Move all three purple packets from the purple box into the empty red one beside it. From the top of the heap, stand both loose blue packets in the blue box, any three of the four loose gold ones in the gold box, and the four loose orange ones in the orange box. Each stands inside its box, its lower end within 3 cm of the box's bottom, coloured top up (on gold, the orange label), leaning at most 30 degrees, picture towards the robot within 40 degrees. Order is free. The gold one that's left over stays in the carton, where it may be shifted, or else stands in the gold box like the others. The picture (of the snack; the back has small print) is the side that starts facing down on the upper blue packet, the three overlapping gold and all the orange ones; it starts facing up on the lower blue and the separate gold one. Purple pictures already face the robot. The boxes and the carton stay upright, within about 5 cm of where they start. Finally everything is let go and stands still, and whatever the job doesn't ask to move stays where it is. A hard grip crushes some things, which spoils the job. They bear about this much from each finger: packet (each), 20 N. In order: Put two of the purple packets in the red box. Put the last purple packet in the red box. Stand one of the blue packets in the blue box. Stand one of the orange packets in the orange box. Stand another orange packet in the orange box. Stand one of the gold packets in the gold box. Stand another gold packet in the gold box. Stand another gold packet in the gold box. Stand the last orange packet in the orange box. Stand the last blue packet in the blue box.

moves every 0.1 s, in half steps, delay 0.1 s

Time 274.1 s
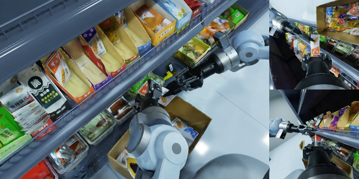C558 R521648340414533461478545587020e673604350 L506641344494556583447569450057e487602194

R570476534
R566474528
R562488521500504494500
R559500516501508487500e545444495
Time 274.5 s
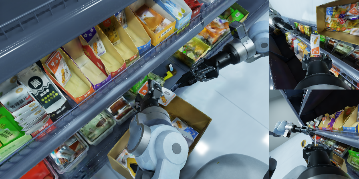C558 R533644346414534462479545587020e681594351 L506641344494556583447569450057e487601194

R534536493501514472500e528472490 L461472492503512514500
R509562478501520460500 L423446484508522527500
R496570469501520457500 L394424477508516539500
R495572476502520456500 L405418473505510545500
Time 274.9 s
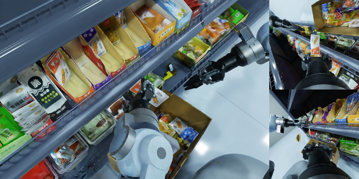C558 R539653347420554473501546589020e685590350 L497635342496552585434563458057e484594189

R494572486504518457500e454552506 L414414481507506549500
R491574492504516457500e434518548 L412418490505502551500
R494580500508516456500 L404434505502496551500
R498582509512516454500 L395442515502492551500
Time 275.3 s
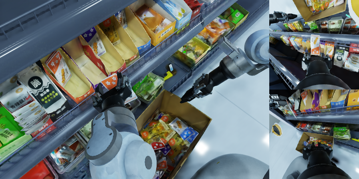C558 R539670345439577485529540587020e675597353 L479620339481546587415536462057e481583184

R502584507512516454500e395520550 L389462526502488548500e496528531
R502584513513516455500 L387476535501486544500e495542544
R509584514516518455500 L433492523500490524500
R513584509515520457500 L475498507500496506500
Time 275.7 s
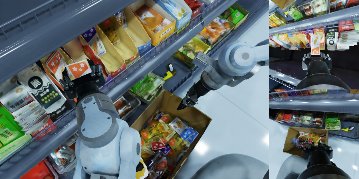C558 R540687347467594499550518584020e655603361 L459612344462535585410508457057e480587189

R522582506515522457500e392534499
R526580507518524457500e391522501
R534574507521524459500
R541572497519526461500
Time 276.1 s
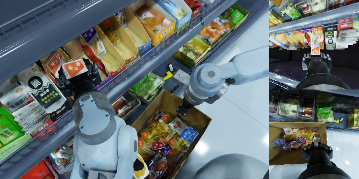C558 R545703348497599514565491576020e633611360 L457612344461535585410507456057e480587190

R554568485519530461500
R561564474519532461500e356442534
R565548491525530463500e355434525
R566540490527532468500
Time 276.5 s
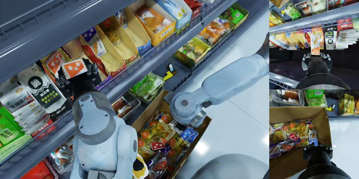C558 R556717341528593521574465557020e611610359 L457612344461535585411507456057e480587190

R544524497516518482500
R513508509508504494500
R501500514e492490503
R500500506e492492503
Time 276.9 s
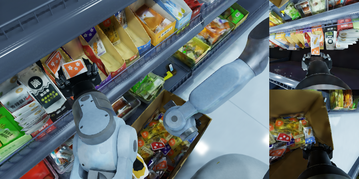C558 R563721340541587526575452545021e598606358 L457612344461535585411507456057e480587190

hold
hold
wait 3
R501504501500500500494
R503508503500500500494
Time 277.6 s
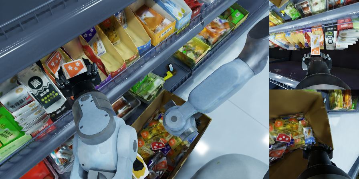C558 R563721340541587526575451545020e597605358 L457612344461535585411507456057e480587190

R503510503499502499489e485484505
R504512504499502499491e482482505
R501510511501500501493
R503508508
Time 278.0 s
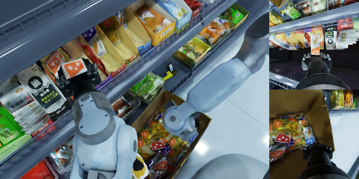C558 R563723341541587525575452545006e595603359 L457612344461535585411507456057e480587190

R504510504
R507512507
R509512502e493496499
R507514501e491496498
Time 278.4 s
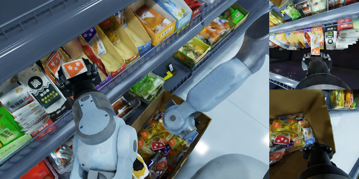C558 R564725342541588525576452544002e595603359 L457612344461535585411507456057e480587190

R503512503
R502510504
R504510498
R504514496
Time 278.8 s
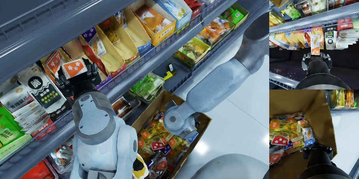C558 R564727343541588526576452544002e594603358 L457612344461535585411507456057e480587190

R505514494
R506514497
R504514496
R504512496
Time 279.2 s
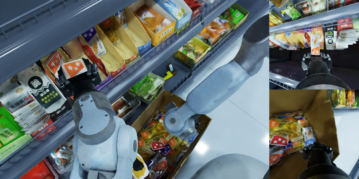C558 R564729342541588526576452544002e593604357 L457612344461535585411507456057e480587190

R504506496
R503500497
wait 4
R497500494497500500500
R493500493494500503500
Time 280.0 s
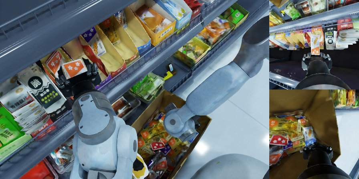C558 R565730342541588525576452544002e593605357 L457612344461535585411507456057e480587190

R490500493494502503500
R488500492
R487500491496500504500
R488500489496500504500
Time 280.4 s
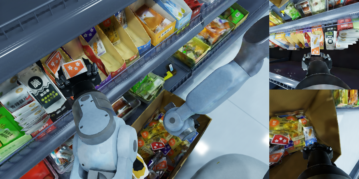C558 R564730341540589523576454545002e594604357 L457612344461535585411507456057e480587190

R487498488496500504500
R485498487496500504500
R487500488494500503500
R490496493
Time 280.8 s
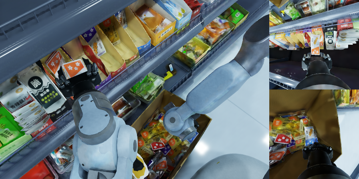C558 R562730339539590522577456546001e594604358 L457612344461535585411507456057e480587190

R500500500500500500500
R500500500
hold
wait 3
R466472502486504512540 L485502519504518493500
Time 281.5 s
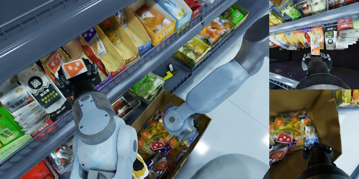C558 R562729339538590521577456546001e595603359 L457612344461535585411507456057e480587190

R431444505473510524540 L469502540509536484500
R401428507472514531540 L439504531508528488500
R401430505479512529536e538480529 L440510527505520491500
R450470487490506523524e545506513 L463520523501510496500
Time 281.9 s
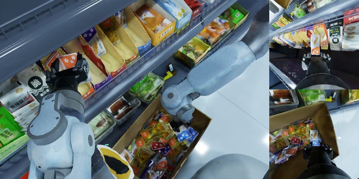C558 R549719340525597505585476546047e601598365 L453612351483532593404517476057e479586191

R497508473499502518513 L468526514
R562534462487492518500 L482526508
R589536467473484521500 L482524505
R572524492482490511500 L480524504
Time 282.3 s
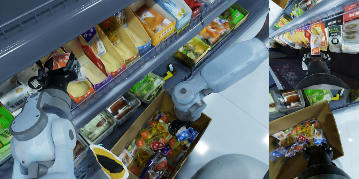C558 R550721336509600497587494549065e611599368 L448616354485532594404518479057e478588195

R526506489493496502500e535508500 L482526502
R492496488e508510494 L488530508497492506500
R498498496 L492532515493482510500
L509532517491468510500
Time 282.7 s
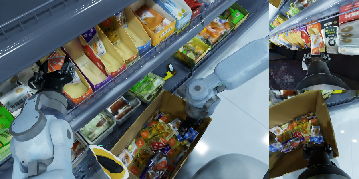C558 R556723335507599492585498552065e621599370 L442620355479533592405515473057e478590198

L513526512489460512500
L519524515489458509500
L512522516490456508500e528570577
L502518521492458506500e533570592
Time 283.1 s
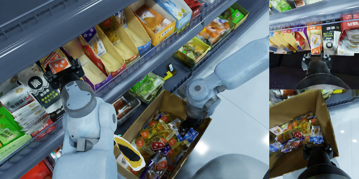C558 R556723335507599492585498552065e622599370 L441626357449536578417504444057e481599208

L493518523492458503500
L477516522492456503500
L477514525493456505500
L487512515494476503500
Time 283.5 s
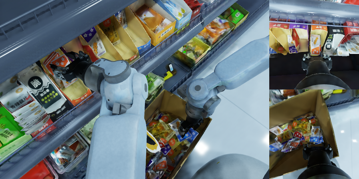C558 R556723335507599492585498552065e622598370 L438628361427538556439498421057e487610227

L497508506497494500500
L493502496
hold
hold
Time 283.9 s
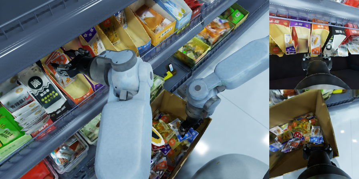C558 R556723335507599492585498552065e622598370 L437630363423538551444496417057e490612235

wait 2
L499506499
L499510499
L500514500
L503512500
L503514500
L503514500
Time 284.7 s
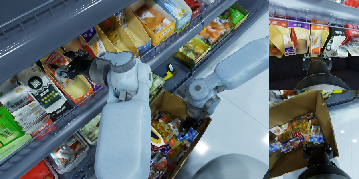C558 R556723335507599492585498552065e622598370 L437631363423538550444496417057e490612235

L503516500
L503512500
L501512501
L503518500
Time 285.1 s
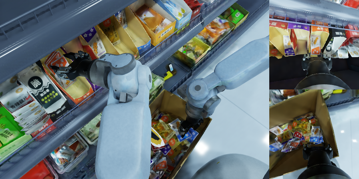C558 R556723335507599492585498552065e622598370 L437633363422538550444496417057e490613234

L500500500
L500500500500500500500
hold
hold
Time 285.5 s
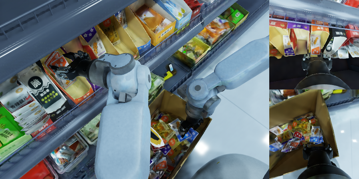C558 R556723335507599492585498552065e622599370 L436632363422538550444497417057e490613234

L501504499
R497504497499506499500 L501504499
R494506495498510496500
R491508495497512494500
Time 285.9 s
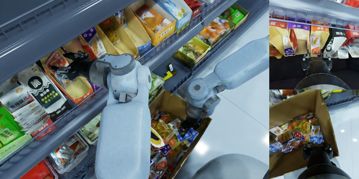C558 R556723334508599491587498550065e621599370 L436633363422538550444497417057e490613234

R488508492497512494500
R490508496498512496500
R491508495498510496500e499524483
R494510497498506496500e505526483
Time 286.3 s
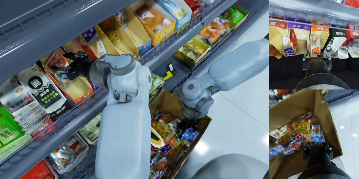C558 R554724333510599488590496543065e619601368 L436633363422538550444497417057e490613234

R496514496
R497514497500504500500
R500514497
R500514497
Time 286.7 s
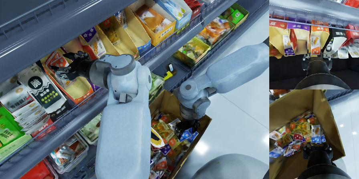C558 R554726332511599487591495540065e619604365 L436633363422537550444497417057e490613234

R500514497
R500514497e505518486
R501516496e506520484
R503514494
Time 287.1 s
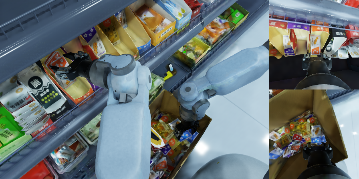C558 R554728332511599487592495540065e620606364 L436633363422537550444497417057e490613234

R500514497
R499514499
R500514497
R500500500
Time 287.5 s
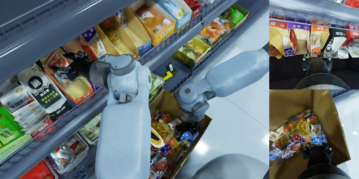C558 R554730332511599487592495540067e620608363 L436633363422538551444497417057e490613234

R500500500
hold
hold
R500500500
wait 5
R500500500500500500494 L500500500500500500518
R500500500500500500494 L500500500500500500518
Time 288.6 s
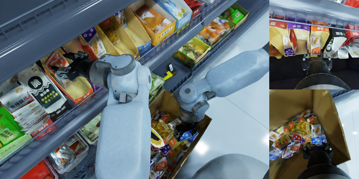C558 R554730332511599487592495540067e620608363 L436633363422538550444497417059e490613234

R500500500500500500488 L500498503500500500514
R499500499500500500488 L497494503500500500505
R499500499500500500490 L499494501
R503502500499500499494 L499494501
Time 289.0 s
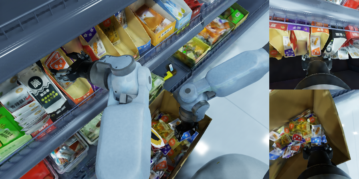C558 R553730332510599487592495540058e620608363 L437634363423538550444496417074e490613234

R503502500499500499495 L499496501
R503502500501500499495
R503502500501500499505 L497488503
L497482503
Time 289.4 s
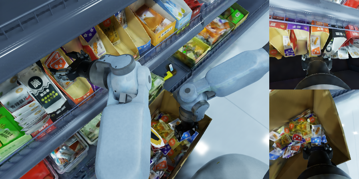C558 R553730332511599487592495540057e620608363 L436633363423538550444496417075e490613234

L496476504
L496476504
L515476492
L536478478
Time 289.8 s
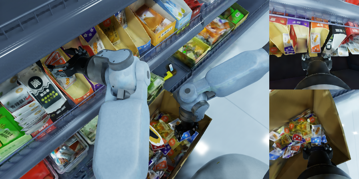C558 R553730332511599487592495540057e620608363 L436629363422538550444496417075e489612235

L555486466
L562492459
L559494462
L559494465e527528473
